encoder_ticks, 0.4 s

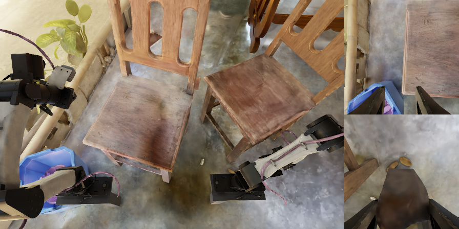R joints -66 132 29 20 -1 16, 96 -518 347, 7 -10 -99, -99 -14 -6, 49. L joints 3 65 76 -69 5 21, 267 311 780, 53 -5 -85, -30 -95 -12, 31. Camera -134 -44 1367, 47 -1 -88, -2 -100 0
1293,3546,2378,2273,2032,2225,49,2084,2788,2907,1267,2102,2289,31

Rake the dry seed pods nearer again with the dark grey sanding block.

1286,3766,2471,2334,2007,2261,7,2084,2788,2907,1267,2102,2289,30
